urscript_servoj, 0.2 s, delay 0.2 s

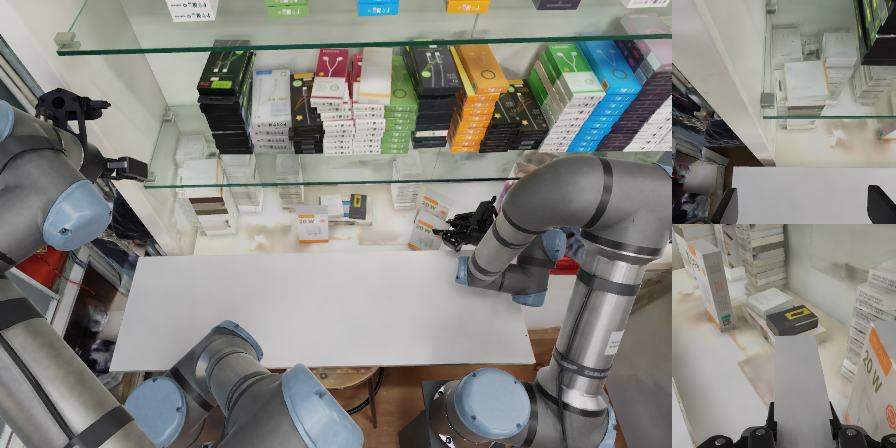R joints -103 -132 -133 27 143 -51, 497 -335 146, 50 71 -50, 82 -58 -1, 32. L joints -44 -53 -110 -86 71 41, 370 368 559, 48 2 -87, 1 -100 -2, 88. Camera -114 -28 1127, 54 -1 -84, -3 -100 -1
servoj([-1.8018, -2.3001, -2.3148, 0.4783, 2.5023, -0.8889]) # right
rq_move(162) # right
servoj([-0.7681, -0.9206, -1.9179, -1.4937, 1.2344, 0.7238]) # left
rq_move(0) # left

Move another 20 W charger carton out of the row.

servoj([-1.8071, -2.3131, -2.3097, 0.4854, 2.5035, -0.8938]) # right
rq_move(254) # right
